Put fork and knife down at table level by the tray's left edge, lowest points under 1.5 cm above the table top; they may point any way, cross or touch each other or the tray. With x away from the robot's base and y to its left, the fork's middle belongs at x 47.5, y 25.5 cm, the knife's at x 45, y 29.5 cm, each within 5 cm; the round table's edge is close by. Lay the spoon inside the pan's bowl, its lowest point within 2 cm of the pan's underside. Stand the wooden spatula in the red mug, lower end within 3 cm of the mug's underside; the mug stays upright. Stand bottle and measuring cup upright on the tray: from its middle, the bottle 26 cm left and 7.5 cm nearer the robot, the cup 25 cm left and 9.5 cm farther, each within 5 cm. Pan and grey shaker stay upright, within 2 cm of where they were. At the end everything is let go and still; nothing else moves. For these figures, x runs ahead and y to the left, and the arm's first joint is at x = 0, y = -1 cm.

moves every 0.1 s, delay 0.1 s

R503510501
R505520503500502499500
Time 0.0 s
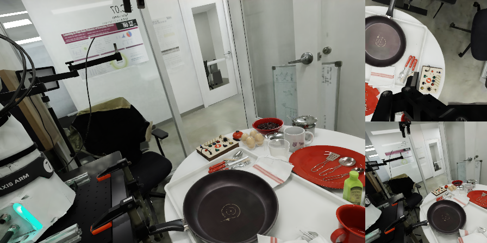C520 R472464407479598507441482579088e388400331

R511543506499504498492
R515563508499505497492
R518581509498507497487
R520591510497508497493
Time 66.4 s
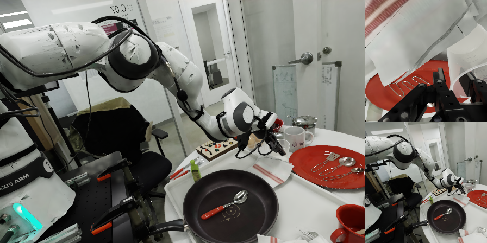C520 R575620412547588496525491596022e462498375

R500501501499497500483
R500501501499497500493
R500492501499497500493
R500482501499498500493
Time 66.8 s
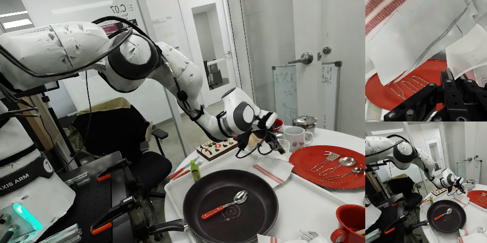C520 R575620412547588496524491597007e462498375

R499467501
R499453500
R490447500499494501493
R480446500498491501493
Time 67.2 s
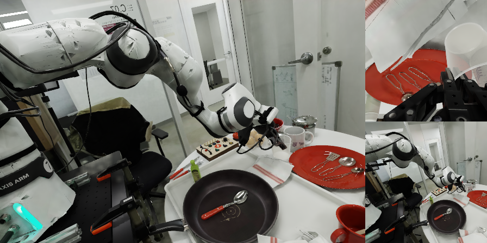C520 R577614413549587497524490596007e462493376

R458458502498483502493
R440471504498476502493
R422484505498468503493
R412491505498464503493
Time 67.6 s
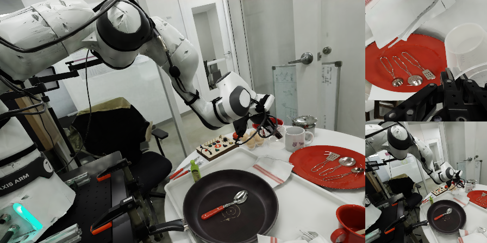C520 R573603416550587504509490599007e462480377

R410492504498463503493
R412491504498464503493
R420493503499466502493
R426496503499468502493
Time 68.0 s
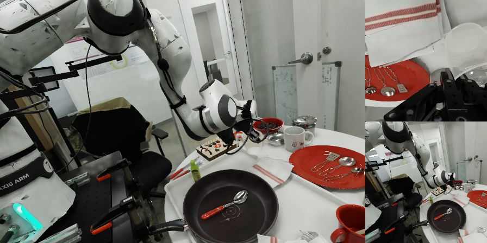C520 R551605420545587519475491596007e461471377

R440506501499474501493
R451515500500479501493
R466520499500486501493e504509497
R477524499500490500493
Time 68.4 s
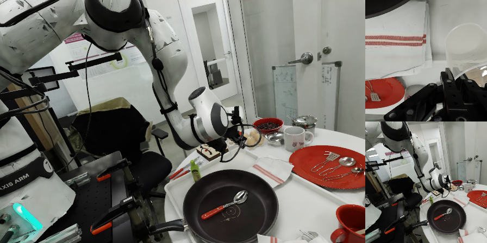C520 R536609421538588528454492588007e461470377

R485521499501493500493
R493517500502496499493
R498509501502497499493
R500503501502497498493
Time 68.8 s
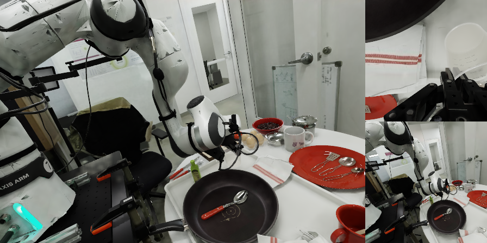C520 R532616421535589529449492586007e462474377

R501499502502497498493
R500497501502497498493
R499497501502498499493
R499497500502498499493
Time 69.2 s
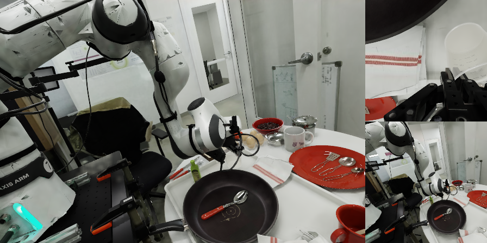C520 R532617421535589529449492586007e462475377

R498497500
R498497500
R498498500501498499493
R498498500501498499493
R498498500501498499493
R498498500501498499493
R498498500501498499493
R498501500
R497504499
R497507499
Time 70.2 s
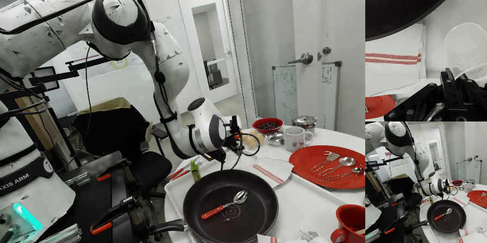C520 R532617421536588530448492585007e462476377

R498507499
R500505500
R501503501
R501501501501499499528
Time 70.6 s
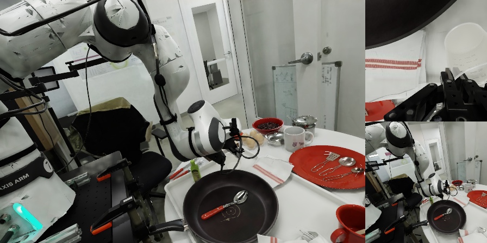C520 R531619421535589530448492585007e462477377

R501500501501499499528
R501500501501499499527
R501501500500500500518e503500496
R501501500500500500509e503500496
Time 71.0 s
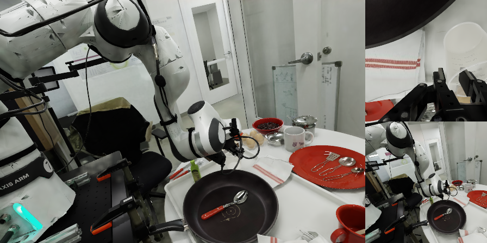C520 R531619421536588531447492585031e462477377

hold
R497493497
R495484494
R491465490498500502507
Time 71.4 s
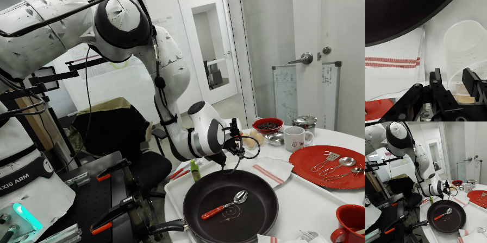C520 R532619421536588532447491585035e462477376

R486447486496500503507
R484434483492501506522
R482428481489501509517
R481431480487502511528
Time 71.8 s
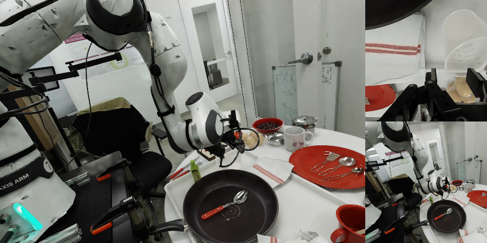C520 R532609421535589530448492585050e462467374

R481435480487503511519
R481445480488503510521
R480455481489502509511
R481467483491501508514
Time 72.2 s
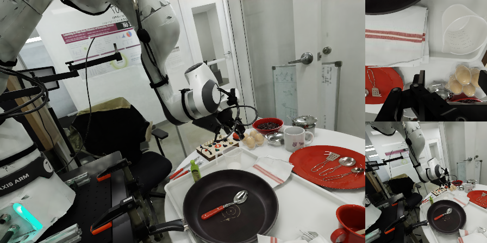C520 R532592419528594520451496587077e461449365

R482476484492500506506
R485485486494500504505e490478492
R487491487495500503500
R488495489496500502500
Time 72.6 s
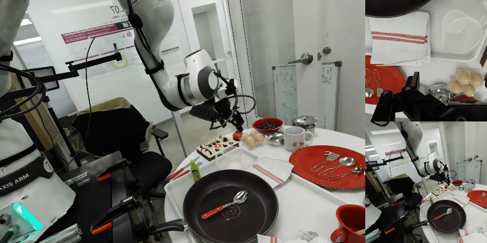C520 R530585417524596516451498587087e459442360

R489496490496500502500
R490495491497500502500
R491494491497500501500
R491494492497501501500
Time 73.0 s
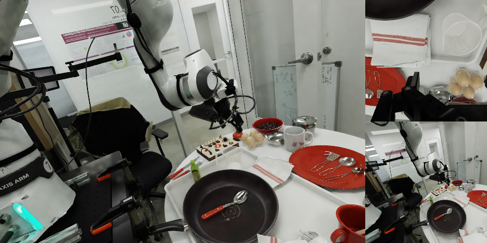C520 R529586417523596515450498587087e459441360

R491494491497501501500
R492494491497501501500
R492494492497501501500
R492494492497501501500
R492494492497501501500
R492494492497501501500
R492494492497501501500
R493494492497501501500
R495495494
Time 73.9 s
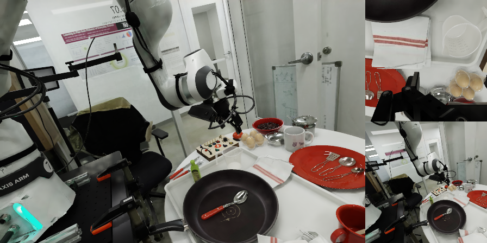C520 R528585416523596514450499587087e459440359

R497496496
R499498497
R499500498
hold
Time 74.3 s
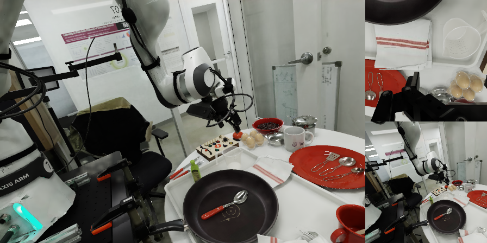C520 R527584415522597513451500587087e458439359

hold
hold
hold
hold
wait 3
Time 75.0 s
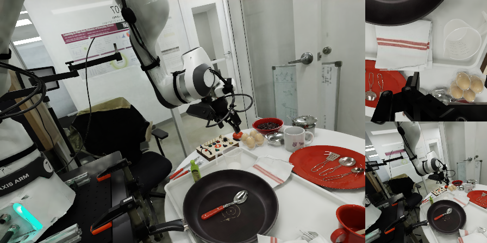C520 R527584415522597512451500587087e458439359

hold
hold
hold
hold
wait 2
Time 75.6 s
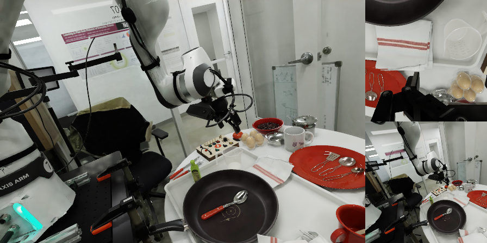C520 R527584415522597512451500587087e457439360

hold
hold
hold
hold
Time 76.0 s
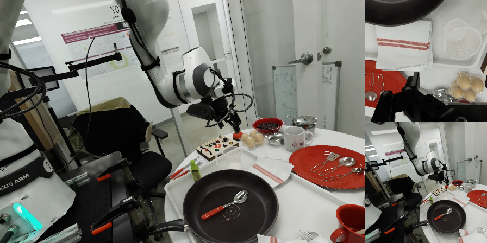C520 R527584415522597512451500587087e457439360

done
